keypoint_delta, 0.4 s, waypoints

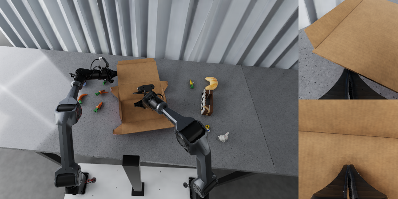R 3 819 519, -12 89 44, 98 2 21, 0. L -184 774 719, 75 42 51, 56 -1 -83, 0. Camera 834, 2 83 56, 100 -3 0

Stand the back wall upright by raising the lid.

R501524495508507487508506487 L515438463504499493500499501
